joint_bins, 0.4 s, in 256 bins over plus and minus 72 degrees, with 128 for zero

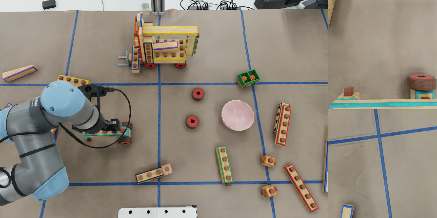R joints 86 -96 100 -95 132 11, 434 -796 193, -8 -4 -100, -15 -99 6, 88. L joints -29 -115 -107 -93 -110 -71, 376 182 82, 2 -5 -100, 1 -100 5, 77. Camera 186 -21 805, 35 -1 -94, -2 -100 0

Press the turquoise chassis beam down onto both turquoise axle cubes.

128 128 128 128 128 128 255 128 128 128 128 128 128 109
